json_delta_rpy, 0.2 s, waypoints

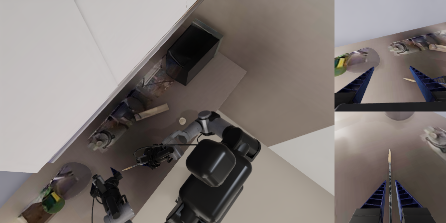R 339 144 18, 36 61 -70, 86 -50 0, 27. L 435 318 190, 78 -21 -59, -27 -96 -1, 103. Camera 160 129 1451, 17 -22 -96, -78 -63 0

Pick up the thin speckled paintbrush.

{"right": {"position": {"x": -1.3, "y": 1.6, "z": -6.0}, "rotation": {"roll": 0.0, "pitch": 0.2, "yaw": 0.1}, "grip": 0.25}}
